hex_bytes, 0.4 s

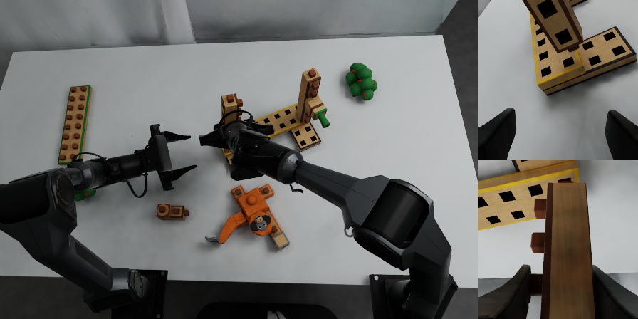R -72 730 369, -23 78 59, -97 -13 -20, 43. L -193 794 340, 77 52 37, 18 39 -91, 69. Camera 869, -7 93 37, 100 8 0

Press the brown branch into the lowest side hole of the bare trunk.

8338428547E6785680FFF8038048007F48067F24DA
